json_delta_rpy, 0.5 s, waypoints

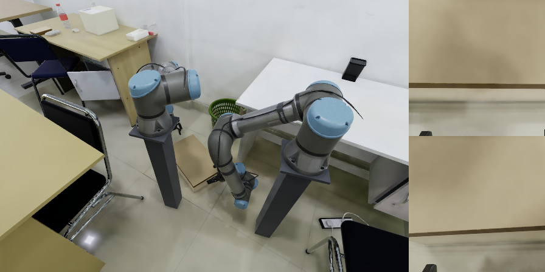R 183 77 115, 13 53 -84, 77 -59 -25, 88. L 495 492 113, -37 -35 -86, -79 60 9, 88. Camera -532 -86 1314, 66 21 -72, 30 -95 0

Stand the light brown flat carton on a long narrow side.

{"right": {"position": {"x": 19.8, "y": 21.7, "z": -45.2}, "rotation": {"roll": -0.8, "pitch": -0.9, "yaw": -0.6}}, "left": {"position": {"x": -13.9, "y": -30.1, "z": -45.7}, "rotation": {"roll": -1.0, "pitch": -1.3, "yaw": -0.5}}}
